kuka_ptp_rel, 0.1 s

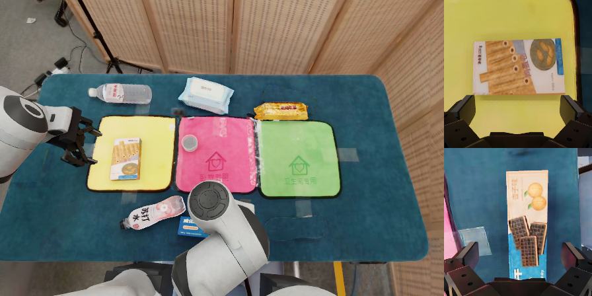R joints 18 -14 36 -165 15 149 86, 218 7 99, -3 -5 -100, -100 3 2, 85. L joints 15 4 14 -141 -29 132 90, 407 411 119, 4 -37 -93, -99 -11 1, 85. Camera 153 -4 850, 37 3 -93, 9 -100 0

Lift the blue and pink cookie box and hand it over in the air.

R: PTP_REL {A1 0.13, A2 0.06, A3 0.02, A4 -0.59, A5 0.17, A6 0.66, A7 -0.06}
R: GRIP(84.8)
